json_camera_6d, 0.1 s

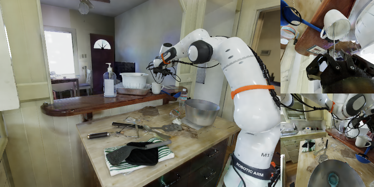R 173 -156 1294, -7 58 81, -96 -26 10, 48. Camera 488, 3 -96 -26
{"arm": {"position": [0.173, -0.156, 1.294], "rotation": [-0.275, 0.771, -0.574, -0.959, -0.265, 0.104], "gripper": 0.048}}

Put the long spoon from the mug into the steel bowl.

{"arm": {"position": [0.174, -0.155, 1.302], "rotation": [-0.276, 0.776, -0.567, -0.958, -0.267, 0.102], "gripper": 0.007}}
